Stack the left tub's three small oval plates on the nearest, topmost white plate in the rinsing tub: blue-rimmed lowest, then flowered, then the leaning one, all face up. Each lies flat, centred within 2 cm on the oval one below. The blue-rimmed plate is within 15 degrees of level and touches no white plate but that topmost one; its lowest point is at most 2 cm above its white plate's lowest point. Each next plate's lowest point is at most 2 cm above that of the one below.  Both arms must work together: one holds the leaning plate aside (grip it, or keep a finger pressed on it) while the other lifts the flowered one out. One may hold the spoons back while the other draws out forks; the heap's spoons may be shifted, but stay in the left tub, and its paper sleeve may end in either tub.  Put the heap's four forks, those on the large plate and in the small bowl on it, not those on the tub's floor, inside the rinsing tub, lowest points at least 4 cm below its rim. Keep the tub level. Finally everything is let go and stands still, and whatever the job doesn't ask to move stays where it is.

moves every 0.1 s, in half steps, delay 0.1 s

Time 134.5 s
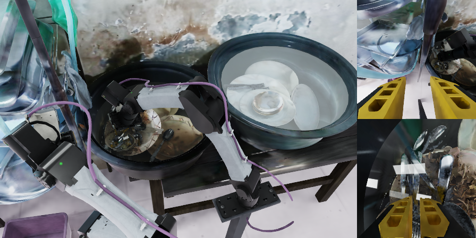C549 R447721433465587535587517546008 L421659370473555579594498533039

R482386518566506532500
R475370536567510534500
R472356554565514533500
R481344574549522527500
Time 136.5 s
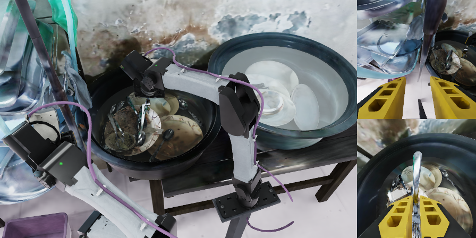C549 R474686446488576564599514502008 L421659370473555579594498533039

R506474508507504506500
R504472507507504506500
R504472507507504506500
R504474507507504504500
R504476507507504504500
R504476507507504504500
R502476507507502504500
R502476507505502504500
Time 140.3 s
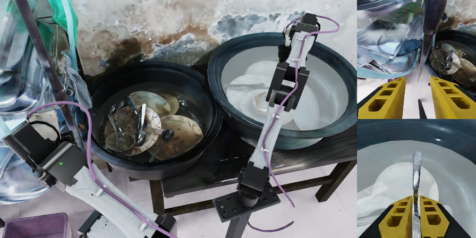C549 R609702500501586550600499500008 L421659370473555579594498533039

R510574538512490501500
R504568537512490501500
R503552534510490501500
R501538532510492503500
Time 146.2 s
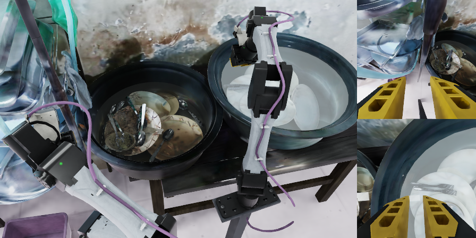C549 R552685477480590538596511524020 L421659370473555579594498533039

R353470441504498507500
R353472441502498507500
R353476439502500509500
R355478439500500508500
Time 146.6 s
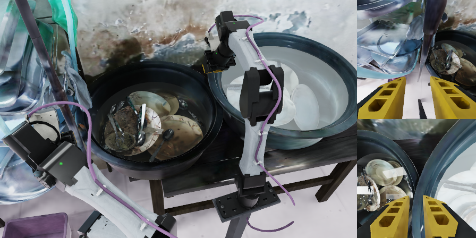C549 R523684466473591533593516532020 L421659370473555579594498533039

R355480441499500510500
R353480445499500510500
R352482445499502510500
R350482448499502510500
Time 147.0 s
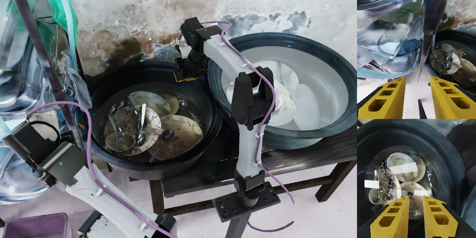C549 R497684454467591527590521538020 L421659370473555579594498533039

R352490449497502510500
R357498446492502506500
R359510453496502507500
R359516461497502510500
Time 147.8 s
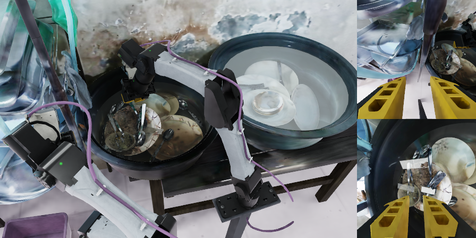C549 R456693437460590516585530543020 L421659370473555579594498533039

R419592485503504505500
R421594485503504505500
R431586493502504507500
R443578494505504506500
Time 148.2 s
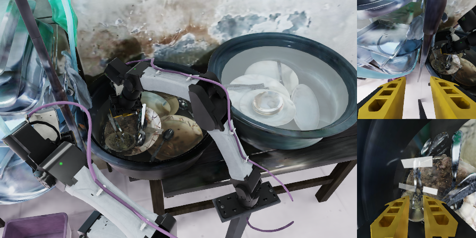C549 R443709433459590514584532544020 L421659370473555579594498533039

R463554500505504506500
R472536502505504504500
R480518505505504504500
R485512502506502502500
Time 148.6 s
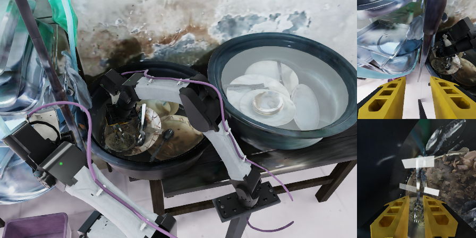C549 R440716433457589515584533543020 L421659370473555579594498533039

R491508502504502501500
R498506501
R498508499
R498506499
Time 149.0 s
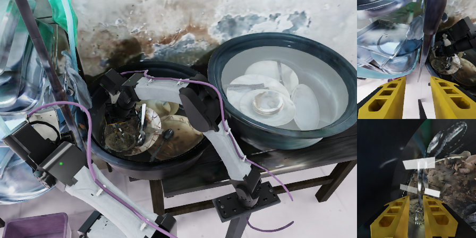C549 R439716433456589515583534543020 L421659370473555579594498533039

R498506499
R498506499
R498506499
R498506499
R498506499
R498504499
R498504501
R498504499
hold
R498504499
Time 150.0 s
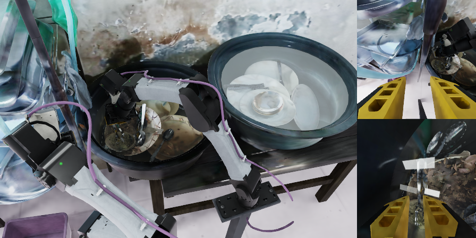C549 R440716433457589516584533543020 L421659370473555579594498533039

hold
hold
hold
hold
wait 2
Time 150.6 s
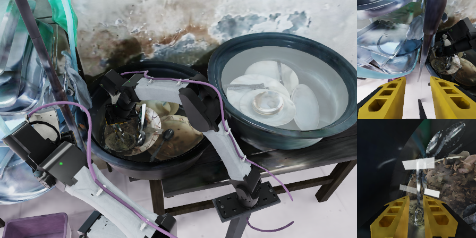C549 R439716433457589516584533543020 L421659370473555579594498533039

hold
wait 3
R499506498
R499510498
R496526493
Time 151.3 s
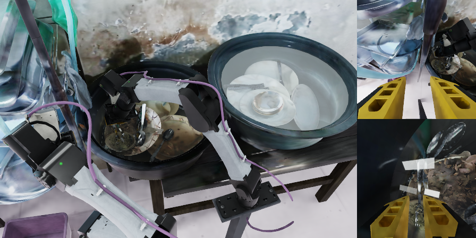C549 R439716433456588517584533543020 L421659370473555579594498533039

R493540488498500499500
R490544491
R488540497
R491526504
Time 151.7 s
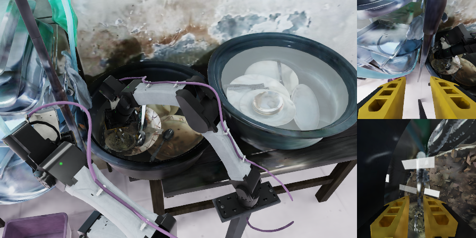C549 R438722431457589516584533543020 L421659370473555579594498533039

R492516506
R499514504
R501514502
R507510504
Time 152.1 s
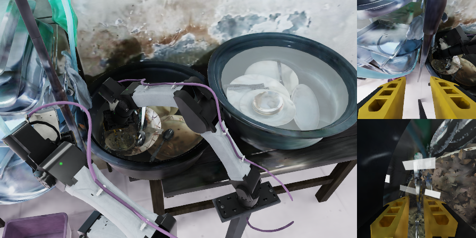C549 R437723432456588517584534543020 L421659370473555579594498533039

R510506507
R510506507
R510508507
R509508505
R509508505
R508506502
R508508502
R508508502
R508508502
R508506502
R508506502
R508506502
R508506502
R508506502
R508512502
R508518500497500495500
R508522500497500495500
R508524500495500494500
R508524500495500494500
R508524500495500494500
R508524500495500494500
R508524500495500494500
R508522500497500495500
R510520501498500493500
R512520501498500493500
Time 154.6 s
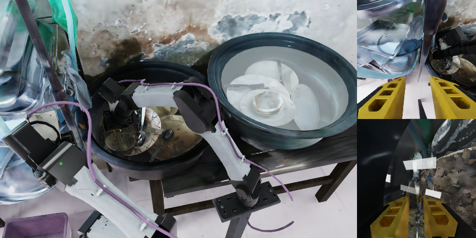C549 R436723431455588516583535543020 L421659370473555579594498533039

R512520501498500493500
R512520501498500493500
R513518504498500493500
R512518501500500494500
R512520501500500492500
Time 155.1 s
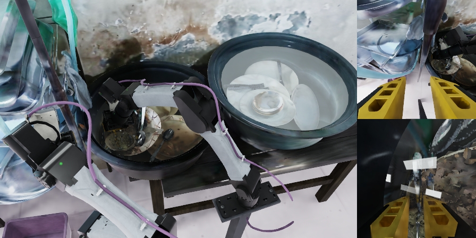C549 R436723431454588515583536543020 L421659370473555579594498533039

R514520502500500492500
R514520502500500492495
R513520504500500492495
R514518502500500492495
R512516501500502494500
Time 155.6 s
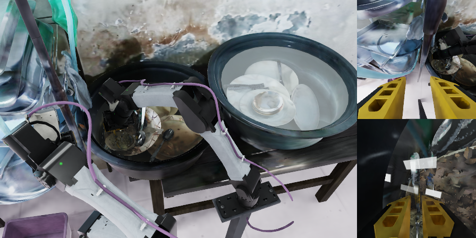C549 R436724431455588515583535544014 L421659370473555579594498533039

R512514503500502494500
R512514501500502494500
R512514501500500494500
R512514501500502494500
R512514501500502494500
R512514501500500494500
R512514501500502494500
R512514501500502494500
R512514501500502494500
R512514501500500494495
R512514501500500494495
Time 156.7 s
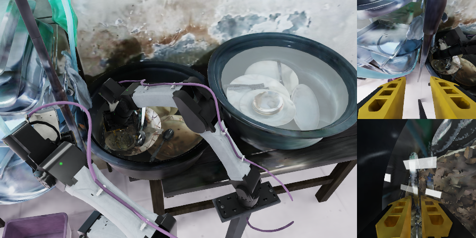C549 R436724431455588515583535543010 L421659370473555579594498533039

R512512501500500494495
R512512501500500494495
R510512501500500494495
R510512501500500494505
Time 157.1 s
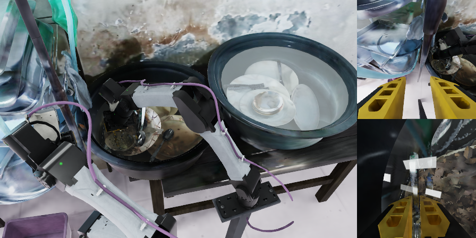C549 R436724431455588515583535543009 L421659370473555579594498533039

R510512501500500494500
R510512501500500494500
R510512501500500494500
R510510501500500494500
R510512501500500494500
R510512501500500494500
R510512501500500494500
R510512501500500494500
R510512501500500494500
R510510501500500494500
R510512501500500494500
R510512501500500494500
R508494502506502495500
R503476503511504497500
R507458504524508503500
R512438503536512506500
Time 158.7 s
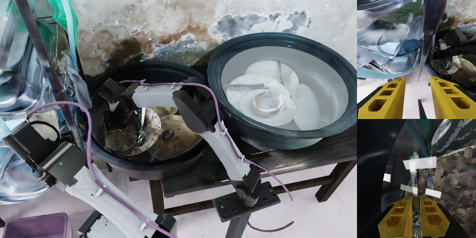C549 R436724432455588516583535544009 L421659370473555579594498533039

R523416509547524509500
R527392516552532513500
R530366517549542512500
R529340521542546514500
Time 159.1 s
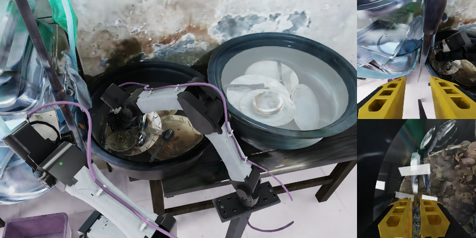C549 R443722433462585536589523539009 L421659370473555579594498533039

R531312523529552517500
R538292526517556520500
R556294531508552523500
R582312532502546523500
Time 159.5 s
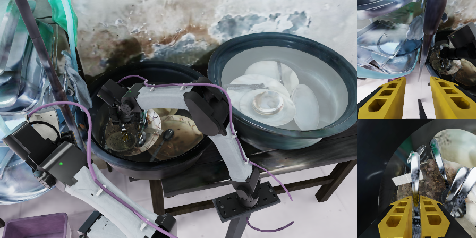C549 R448707437473582550596519520009 L421659370473555579594498533039

R619346536499540518500
R634366547498536514500
R620378539500528515500
R601388525502520515500
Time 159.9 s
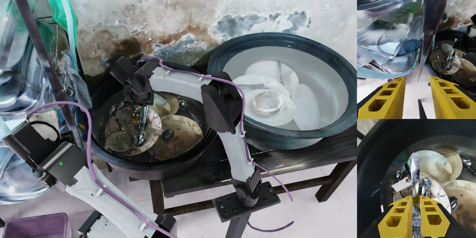C549 R468696447485585551598519498009 L421659370473555579594498533039

R562402503503512518500
R534412491503504518500
R509420482505500518500
R499422481507498519500
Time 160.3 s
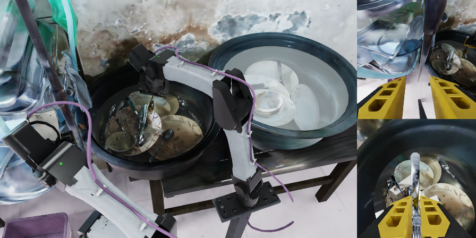C549 R478694450489587549598517491009 L421659370473555579594498533039

R494418484511498520500
R492418485513498520500
R491416487513498520500
R491416487513498520500
R491416487513498520500
R491416487512498522500
R491416487512498522500
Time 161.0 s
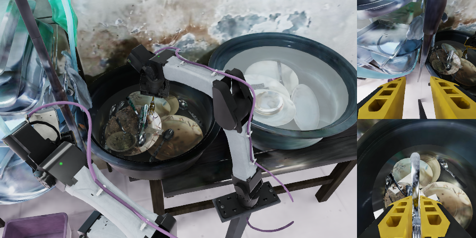C549 R478694449489587548598517491009 L421659370473555579594498533039

R493420490513498520500
R493428490511498518500
R493432490511498518500
R493434490511498518500
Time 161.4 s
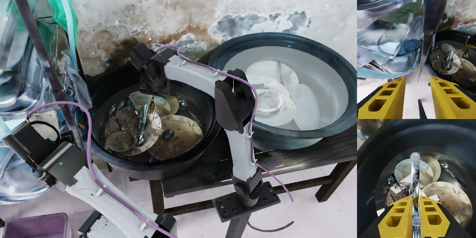C549 R478692449488587548598519492009 L421659370473555579594498533039

R492434491511500518500
R494434492510500517500
R494434492510500517500
R492434491510500517500
R492434491512498516500
R492434491512498516500
R492434491512500516500
R494434492511500518500
R500500500500500500500
hold
R497498497
R497490497
R499488498
R500494500501500502500
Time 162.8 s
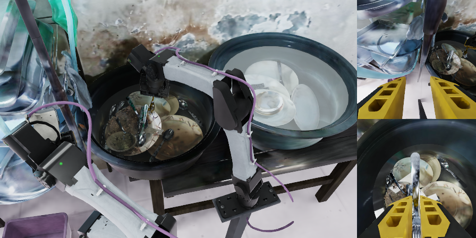C549 R478694449489587547598517491009 L421659370473555579594498533039

R500498500500500500500
hold
R498494499
R499484498
R499480498505500506500
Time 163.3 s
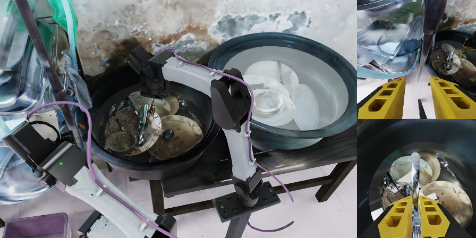C549 R478696449491588546598515491009 L421659370473555579594498533039

R498480499505500506500
R499480498505500506500
R498480499505500506500
R498480499505500506500
R498480499505500506500
R498480499505500506500
R498480499505500506500
R498480499505500506500
R498480499505500506500
R496480499505500506500
R496478499505500506500
R496478499505500506500
R508476502
R518472503503498503500
R552458515504498501500
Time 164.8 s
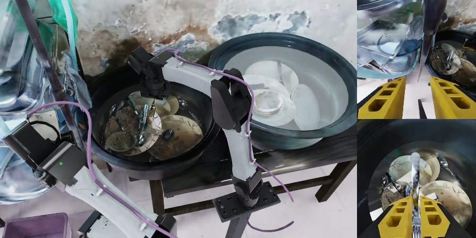C549 R479696449491589546598515490009 L421659370473555579594498533039

R578448525502498499500
R611434534504496495500
R629426537504494493500
R637426538505490491500
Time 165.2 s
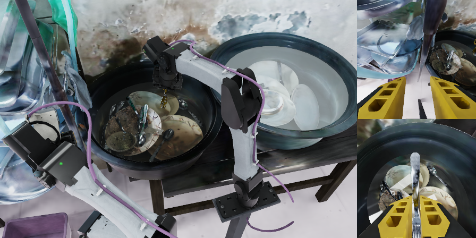C549 R495688457493587549598515487009 L421659370473555579594498533039

R637430538503488488500
R635440537503486488500
R632444540503484490500
R628452545504484493500
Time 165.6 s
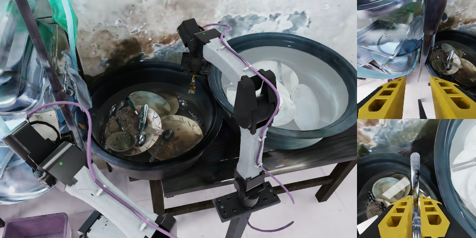C549 R521681465499587549599509485009 L421659370473555579594498533039

R627456551504484493500
R625464557506482495500
R623472563507482496500
R624490567503482497500
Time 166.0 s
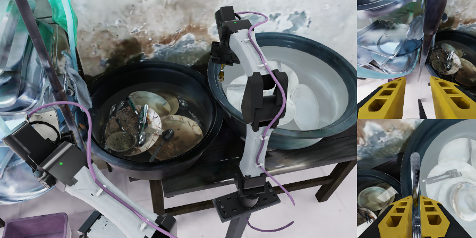C549 R547675474503585552599506484009 L421659370473555579594498533039

R622506569501480496500
R619508572501480496500
R619506570503480497500
R621500570505482497500
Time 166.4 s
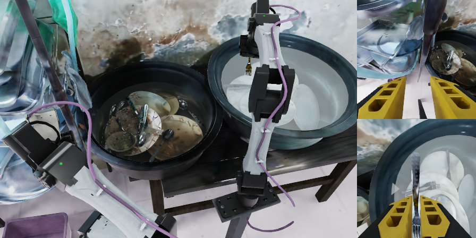C549 R572676484505585553599503485009 L421659370473555579594498533039

R621502570507482498500
R622508569507484496500
R620514566506484495500
R606538564508484494500
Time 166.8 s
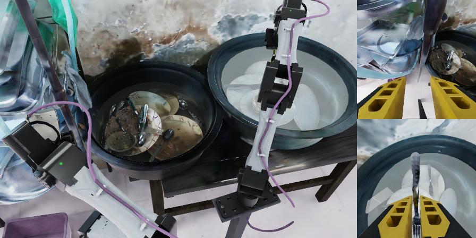C549 R594675493508582557599500486009 L421659370473555579594498533039

R597562561510484495500
R563602543500486500500
R546614549501486502500
R528620548501488502500
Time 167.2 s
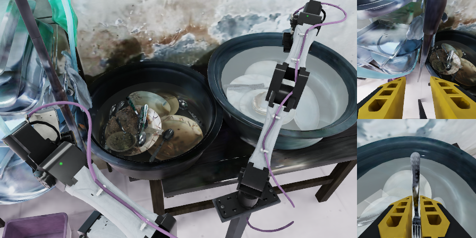C549 R612687499509582556599498487009 L421659370473555579594498533039

R520624545501488502500
R513610543504490501500
R514594539506492502500
R509576534508494500500
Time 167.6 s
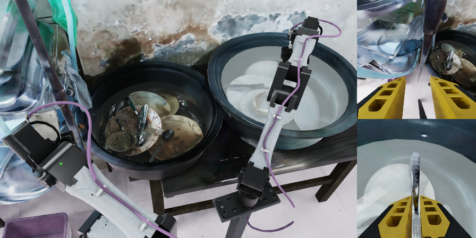C549 R614705501507585552599499490009 L421659370473555579594498533039

R506568531508494500500
R502554528508494502500
R502536528510494501500
R501524525510494501500
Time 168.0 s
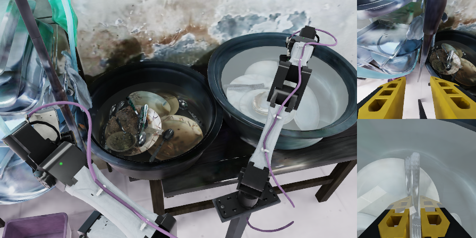C549 R615711502507585553599498490009 L421659370473555579594498533039

R498524520506494502500
R497516518505494504500
R499512518506494502500
R499512518506494502500
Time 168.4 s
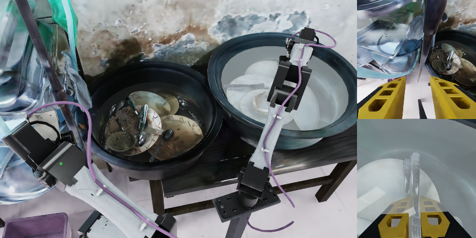C549 R615713502507584553599498490009 L421659370473555579594498533039

R497512518506494502500
R497514518505494504500
R499514518505494504500
R497514518505494504500
R497514518505494504500
R497514518505494504500
R497514518505494504500
R497514518505494504500
R499512516506496502500
R501506513
R502496509
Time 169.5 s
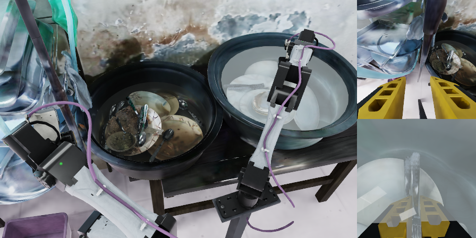C549 R614715503505584554600500492009 L421659370473555579594498533039

R500494506
R501496504
hold
hold
